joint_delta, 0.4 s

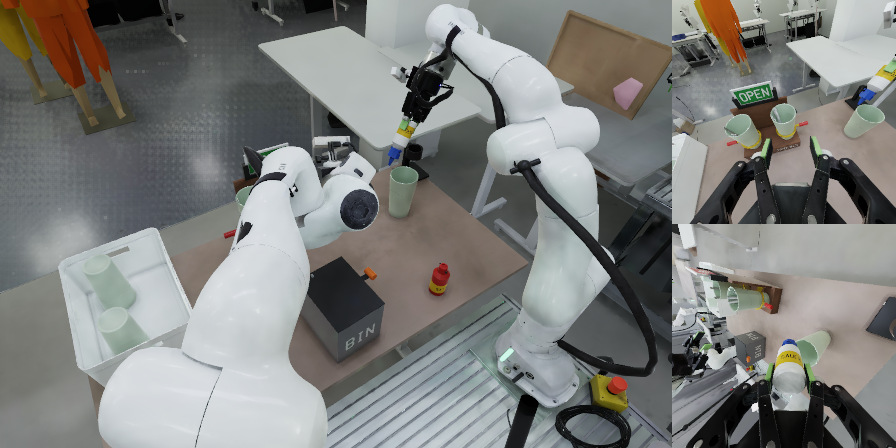R joints 6 25 -31 -72 43 71 -32, 606 -424 291, -17 58 -80, 19 -77 -61, 47. L joints 0 -10 -43 -123 63 160 -78, 492 -58 324, 81 -27 -52, -32 -95 0, 60. Camera -182 337 982, 59 -38 -72, -54 -84 1

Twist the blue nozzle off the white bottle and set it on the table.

R499452522401580474488460 L420434605430355599671501
